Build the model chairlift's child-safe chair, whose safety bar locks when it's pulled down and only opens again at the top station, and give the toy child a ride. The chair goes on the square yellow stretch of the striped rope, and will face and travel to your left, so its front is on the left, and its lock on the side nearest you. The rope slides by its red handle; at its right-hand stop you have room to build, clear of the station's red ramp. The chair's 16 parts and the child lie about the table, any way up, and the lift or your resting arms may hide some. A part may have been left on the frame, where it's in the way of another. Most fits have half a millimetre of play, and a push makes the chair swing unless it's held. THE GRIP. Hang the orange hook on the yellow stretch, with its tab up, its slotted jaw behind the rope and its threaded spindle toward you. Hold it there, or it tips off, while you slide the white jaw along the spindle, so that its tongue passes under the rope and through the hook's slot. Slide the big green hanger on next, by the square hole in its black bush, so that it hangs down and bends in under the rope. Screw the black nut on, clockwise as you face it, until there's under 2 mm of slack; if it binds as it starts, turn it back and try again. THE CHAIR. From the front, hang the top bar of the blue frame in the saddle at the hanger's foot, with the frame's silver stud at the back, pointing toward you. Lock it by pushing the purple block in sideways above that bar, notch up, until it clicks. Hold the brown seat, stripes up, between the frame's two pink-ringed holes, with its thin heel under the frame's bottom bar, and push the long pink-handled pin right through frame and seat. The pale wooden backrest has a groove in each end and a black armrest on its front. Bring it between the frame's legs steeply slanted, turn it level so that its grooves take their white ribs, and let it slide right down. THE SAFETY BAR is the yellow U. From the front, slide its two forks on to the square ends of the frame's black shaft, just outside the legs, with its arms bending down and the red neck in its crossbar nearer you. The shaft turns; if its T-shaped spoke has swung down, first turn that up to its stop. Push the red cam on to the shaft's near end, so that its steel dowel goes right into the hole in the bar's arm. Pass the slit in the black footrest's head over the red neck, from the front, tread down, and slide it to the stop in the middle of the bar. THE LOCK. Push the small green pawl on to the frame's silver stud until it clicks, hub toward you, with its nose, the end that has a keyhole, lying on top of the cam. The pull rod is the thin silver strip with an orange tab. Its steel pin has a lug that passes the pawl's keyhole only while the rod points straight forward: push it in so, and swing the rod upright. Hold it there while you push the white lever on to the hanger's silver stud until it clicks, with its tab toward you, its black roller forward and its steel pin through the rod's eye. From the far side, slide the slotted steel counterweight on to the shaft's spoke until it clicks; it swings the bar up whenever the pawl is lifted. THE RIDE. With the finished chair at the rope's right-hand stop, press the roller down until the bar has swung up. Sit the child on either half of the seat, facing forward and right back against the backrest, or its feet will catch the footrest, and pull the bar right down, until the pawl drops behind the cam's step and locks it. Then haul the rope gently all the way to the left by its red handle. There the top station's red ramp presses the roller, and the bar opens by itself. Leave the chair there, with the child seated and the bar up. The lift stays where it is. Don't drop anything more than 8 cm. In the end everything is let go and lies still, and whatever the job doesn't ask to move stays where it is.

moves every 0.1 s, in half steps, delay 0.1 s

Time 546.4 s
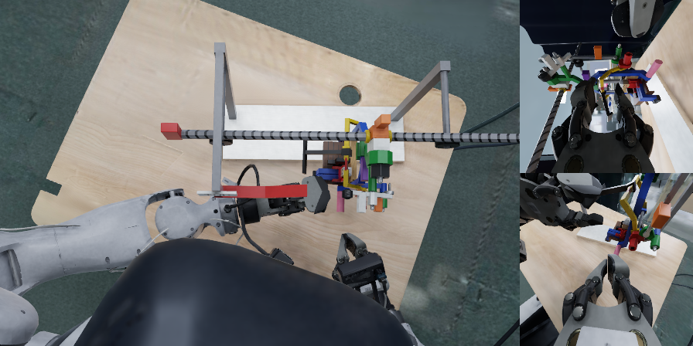C581 R537729261469532590595500532000e608653182 L531716278598501520499600500030e397687244

L515494509
L514494507502496499500e508498523
L512494507e507496527
L507498502
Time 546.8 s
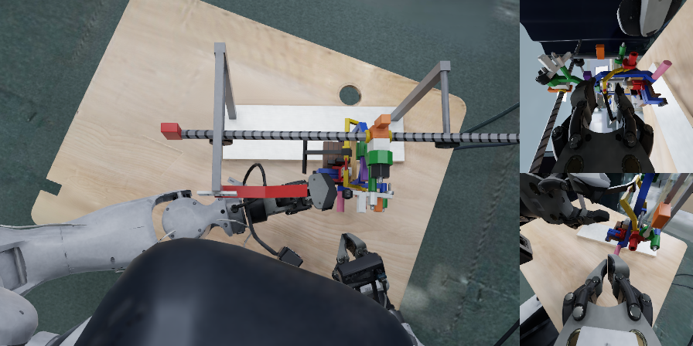C581 R537729261469532590595500532000e608653182 L533714279597501522499600501030e398687245

L503500503
L501502504
L501502504
hold
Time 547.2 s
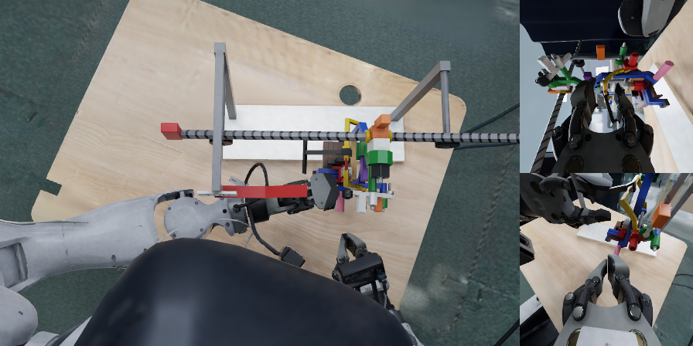C581 R537729261469532590595500532000e608653182 L533714279598501522499600501030e399687247

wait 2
L514502505
L527502507500498500500
L533500508
L533500506
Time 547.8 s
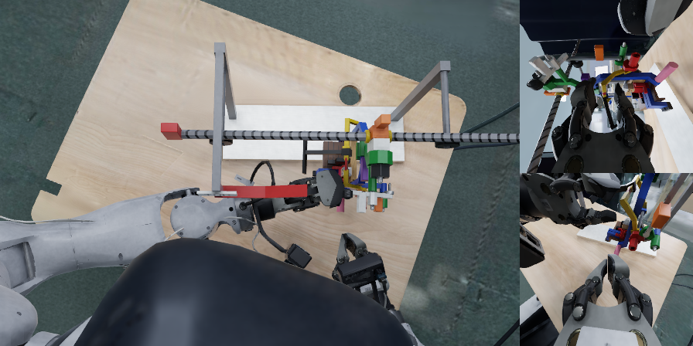C581 R537729261469532590595500532000e608653182 L538715281597501523499600500030e402688248

L518508506e516498523
L502514501e504494524
L485520500
L477522500
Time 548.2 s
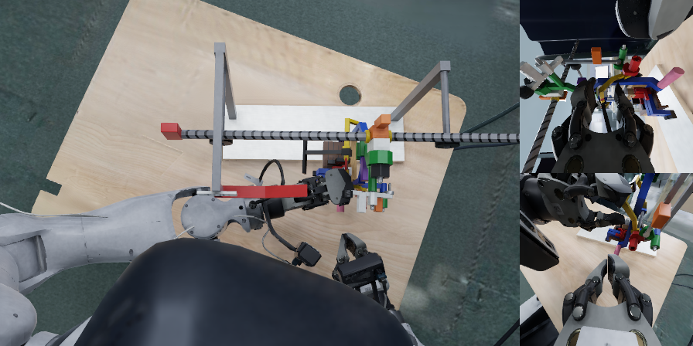C581 R537729261469532590595500532000e608653182 L539717281597501523499600501030e404688250

L475526500
L477530498
L479532499e492494508
L481534499e495494512
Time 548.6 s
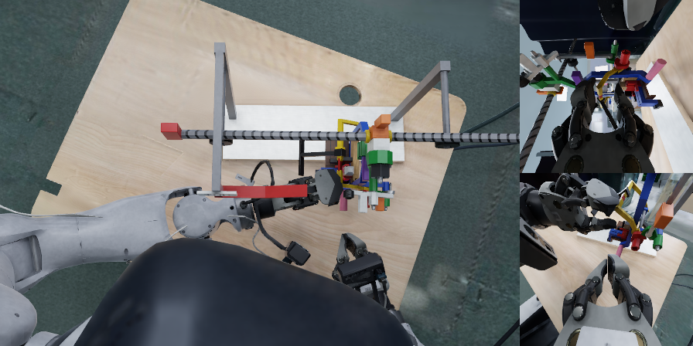C581 R537729261469532590595500532000e608653182 L535721282597500523499600500030e403687250

L484536500
L485534500
L489536499
L493536498
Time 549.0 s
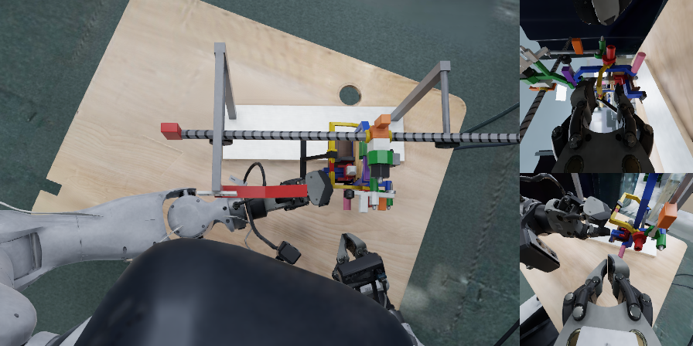C581 R537729261469532590595500532000e608653182 L532727282597501523499600501030e403687251

L497536497
L499530496
L501522496e511500510
L501512498e506496515
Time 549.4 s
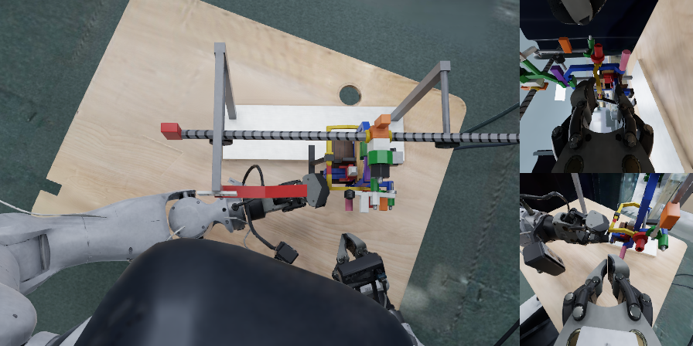C581 R537729261469532590595500532000e608653182 L532733282597501523499600500030e405688251

L502510499
L500512500
L501514498
L503512497
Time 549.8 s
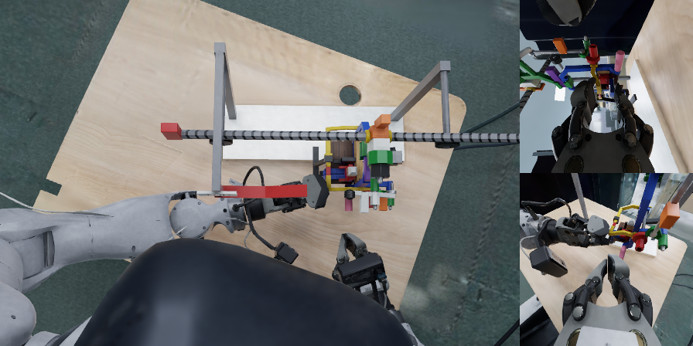C581 R537729261469532590595500532000e608653182 L532736282597501523499600501030e407688252

L504512499
L502510499
L501504498
Le501496510
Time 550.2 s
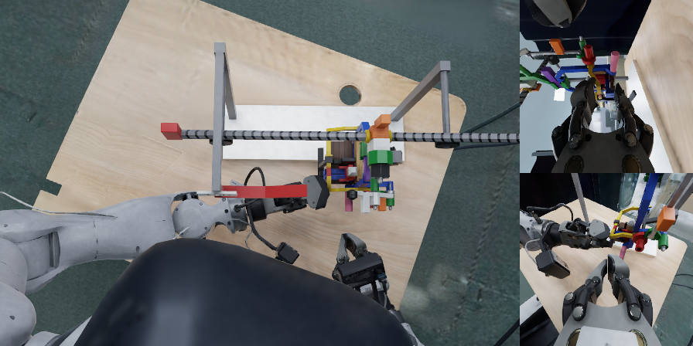C581 R537729261469532590595500532000e608653182 L533737282597501523498600501030e408689252

Le501496510
hold
hold
hold
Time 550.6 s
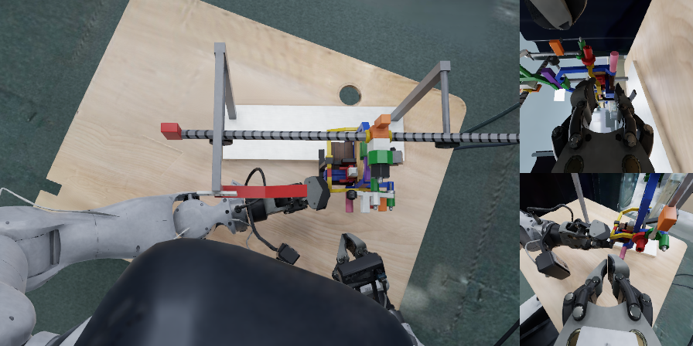C581 R537729261469532590595500532000e608653182 L533737281597501523498600501030e408688253

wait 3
L487484499
L475468498
L453474496496498501500
L439484497496496501500
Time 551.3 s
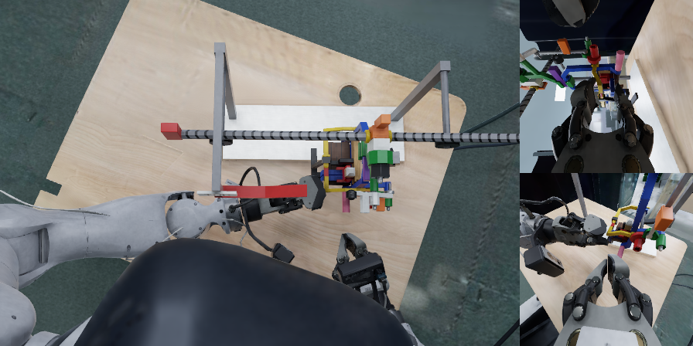C581 R537729261469532590595500532000e608653182 L528733281597501523499600500030e402686253

L426498532485478504500
L422500566474462505500
L413508579461454502500
L403516579454450498500
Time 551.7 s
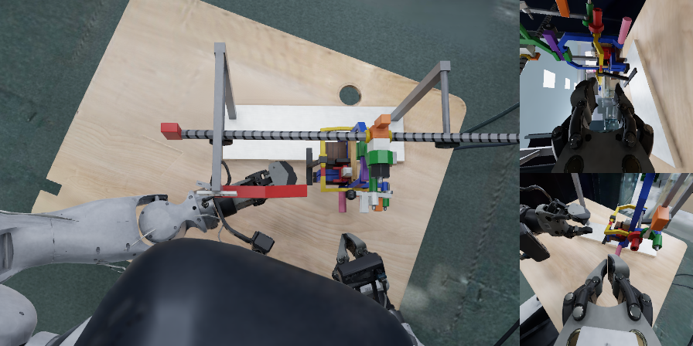C581 R537729261469532590595500532000e608653182 L512733292589510544499598481030e391681251

L389526564449452501500
L381526550445456504500
L375514535448460507500
L373502529453462510500
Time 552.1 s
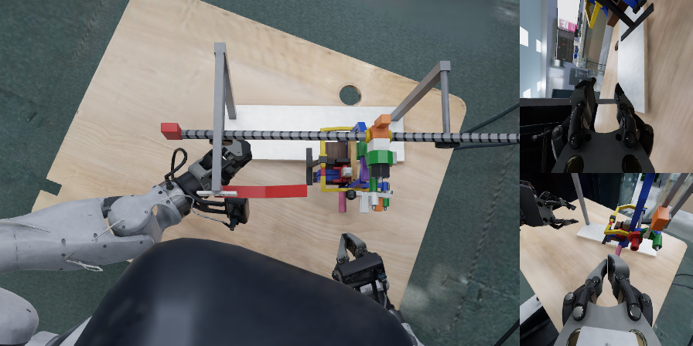C581 R537729261469532590595500532000e608653182 L488739304570533563508584447030e379672248

L373490529459462509500
L374482533462460506500
L374484533466458503500e451424496
L374490531468456502500e460426498
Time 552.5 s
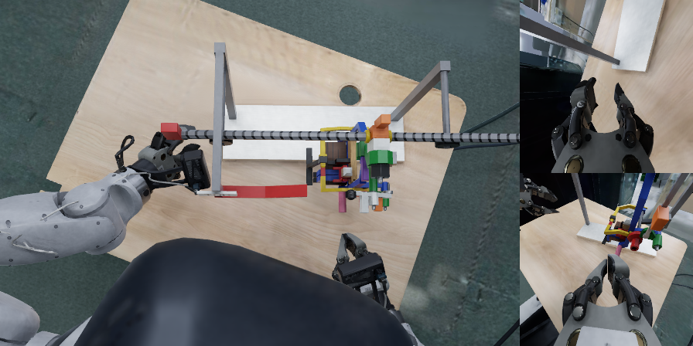C581 R537729261469532590595500532000e608653182 L462738311549555567524566429030e368656249

L376476522470460506500
L379456519473466509500
L406424527473474515500
L428404533471480522500
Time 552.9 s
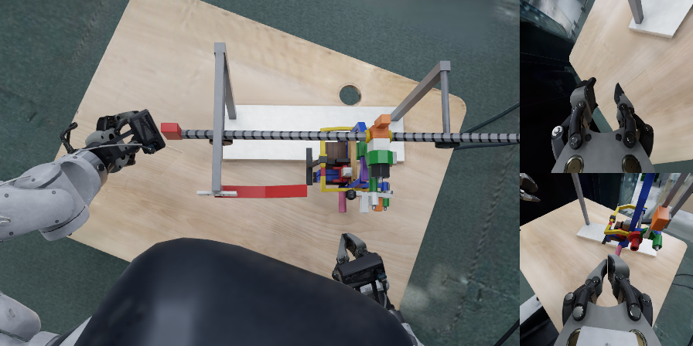C581 R537729261469532590595500532000e608653182 L437731315526574563541550424030e362636253

L482380534465494524500
L514370531456502522500
L552360524469506506500
L570364515482508494500
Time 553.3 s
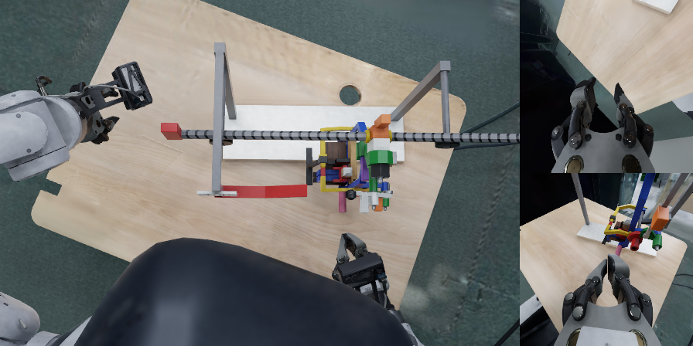C581 R537729261469532590595500532000e608653182 L436709317512592537536531412030e363624259

L578376498489508488500
L584378499494504485500
L588380496499506488500
L594384496501508489500e550500580
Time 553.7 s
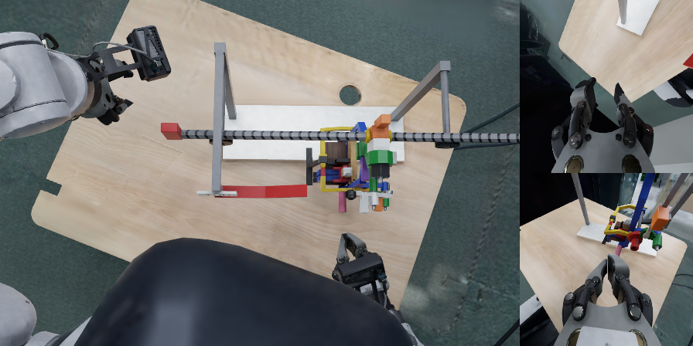C581 R537729261469532590595500532000e608653182 L450686315518594528534521408030e367637264

L587404475495512512500
L577418453489516536500e593286616
L571426417477522554500e629228605
L568424389470528568500e667202595
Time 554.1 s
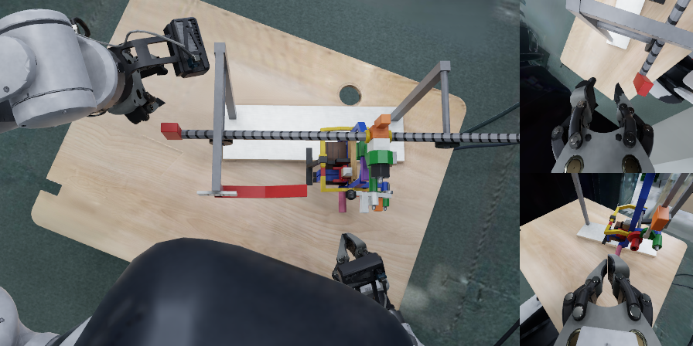C581 R537729261469532590595500532000e608653182 L466677308521596520525515404030e377629277

L532434411471534555500e620238555
L494446439473536540500e567280511
L462474473481526538500e544322488
L452498500490514532500e533374483
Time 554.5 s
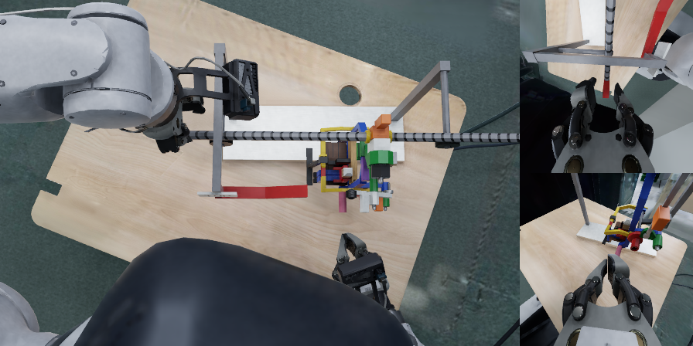C581 R537729261469532590595500532000e608653182 L472672295507600501501501400029e388610285

L468504512499504519500e520436489
L489502507500500506500
hold
hold
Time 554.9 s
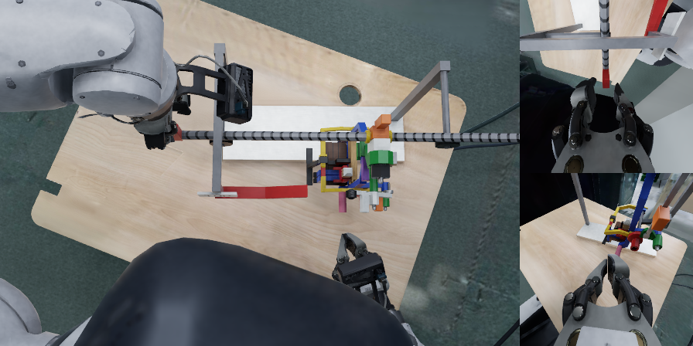C581 R537729261469532590595500532000e608653182 L468673296499600500499500400029e391599284

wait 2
L498510501
L498520499
L497526497
L497524495501500502500e509478496
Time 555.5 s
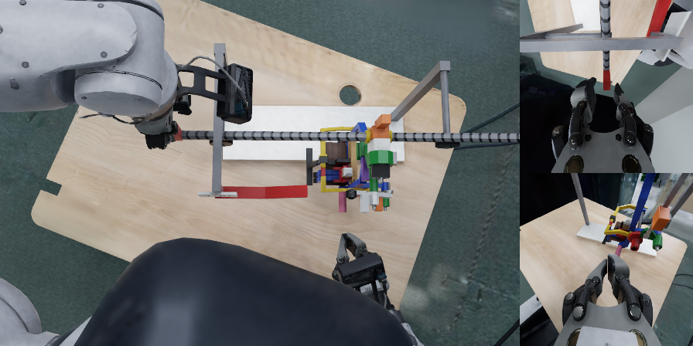C581 R537729261469532590595500532000e608653182 L468676297499600500499500400029e391598284

L497516497e511468493
L496510501
L500512500
L499514498
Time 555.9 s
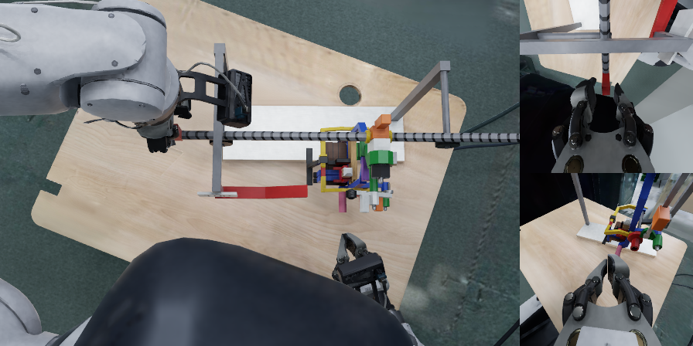C581 R537729261469532590595500532000e608653182 L467678297498600500499500400029e393595283

L499516498e509482496
L499516498e511478495
L498512501
L499508498500500500471
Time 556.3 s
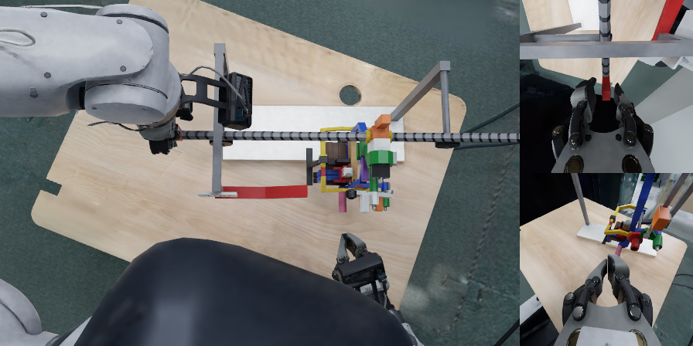C581 R537729261469532590595500532000e608653182 L467681296498600500500500400029e394593283

L499504498500500500471
L499502498500500500482
L500502500500500500485
L500502500500500500485
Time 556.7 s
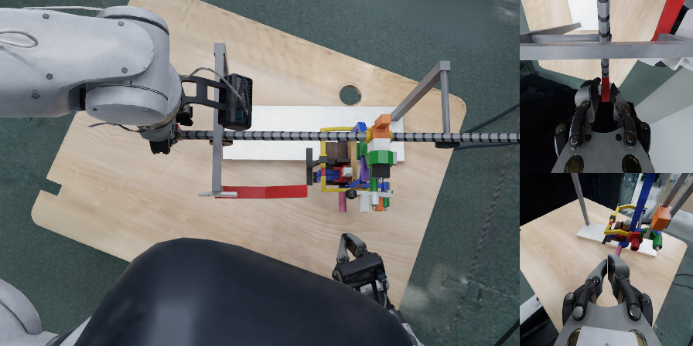C581 R537729261469532590595500532000e608653182 L467681296498600500499500400015e394593283

L500502500500500500485
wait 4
L498502501
hold
L494502500
L490502501e497486490
L485502500e497484488
L482502501
L479502499
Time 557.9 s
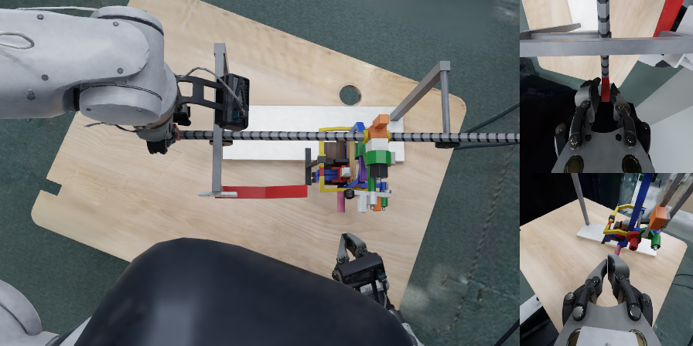C581 R537729261469532590595500532000e608653182 L466681296499600500499500400015e393592281

L477502500
L473502501
L473502499e483494484
L471502499e483490482
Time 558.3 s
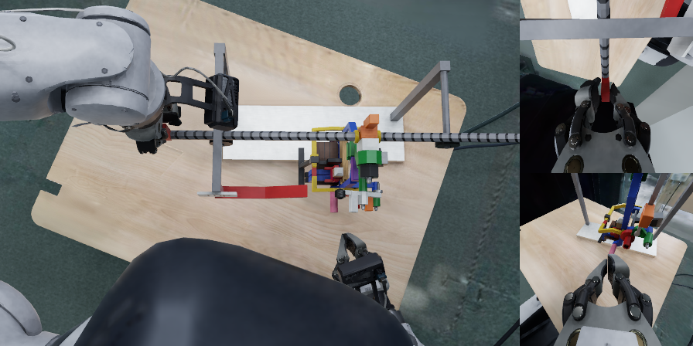C581 R537729261469532590595500532000e608653182 L462681296499600500499500400015e389592279

L469502500
L469502500
L469502500
L467502500
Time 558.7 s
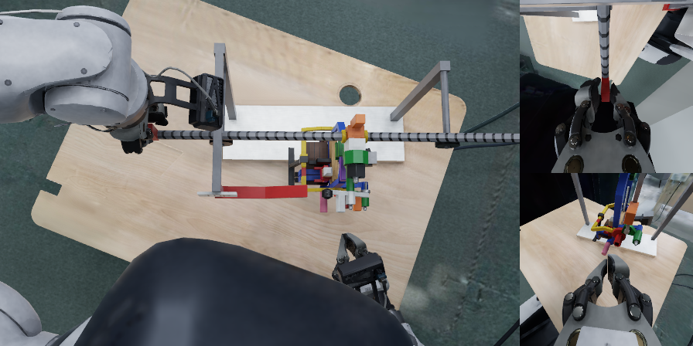C581 R537729261469532590595500532000e608653182 L457681296499600500499500400015e385593276

L465502499
L465502499e475500476
L465502499e479498475
L463502499
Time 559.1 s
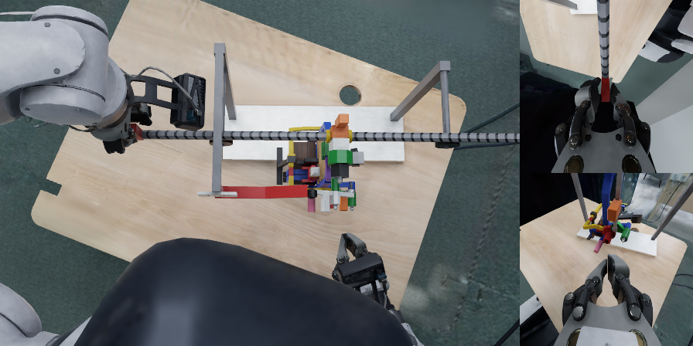C581 R537729261469532590595500532000e608653182 L451681296499600500499500400015e379595272

L463502499
L465502499
L465502499e477510475
L465502499e479506475
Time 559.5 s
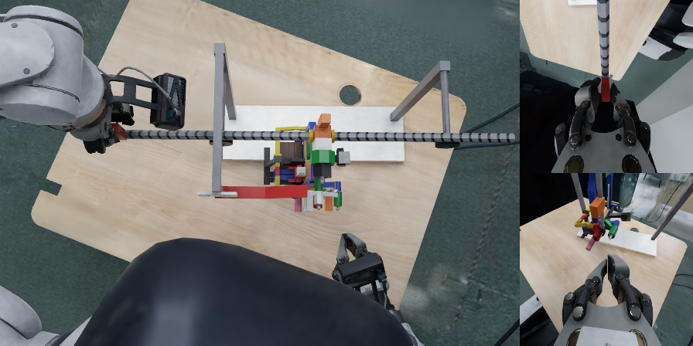C581 R537729261469532590595500532000e608653182 L445681296499600500499500400015e374599268

L465502501
L467502500
L467502500
L467502500e479516475
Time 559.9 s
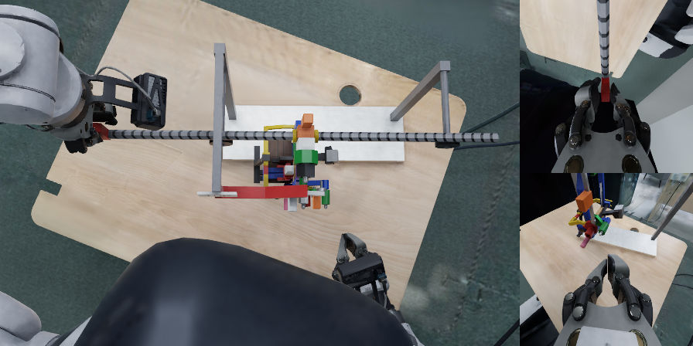C581 R537729261469532590595500532000e608653182 L439681296499600500499500400015e369602263

L469502500e483510474
L469502500
L471502499
L475502498e484518479
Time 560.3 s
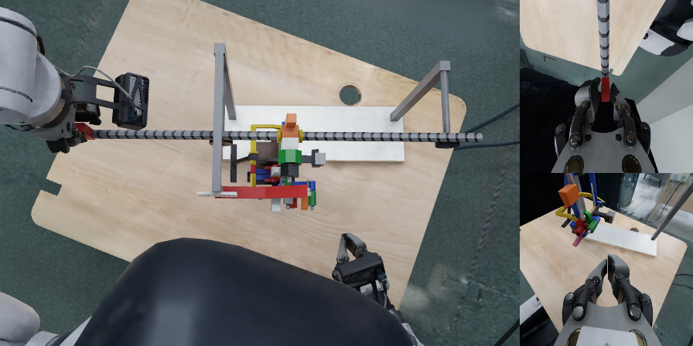C581 R537729261469532590595500532000e608653182 L433681296499600500499500400015e365606258

L477502500e494480477
L481502499
L483502498
L483502498e509446481
